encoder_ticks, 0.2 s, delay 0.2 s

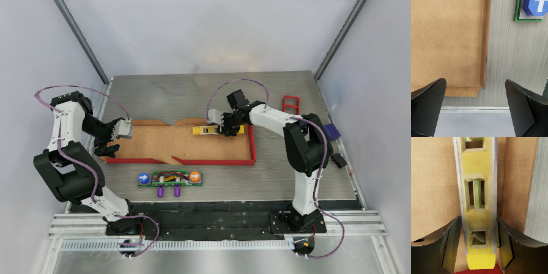R joints 28 116 81 -28 -19 -60, 401 -62 34, 23 49 -84, 97 -3 24, 43. L joints 22 95 83 -87 22 114, 270 378 135, 0 -41 -91, -100 -1 1, 80. Camera -112 24 853, 50 1 -87, -1 -100 -2
2361,3365,2969,1733,1830,1368,43,2295,3134,2993,1063,2303,3342,80

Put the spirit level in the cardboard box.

2360,3364,2955,1733,1839,1375,0,2295,3134,2993,1063,2303,3342,80
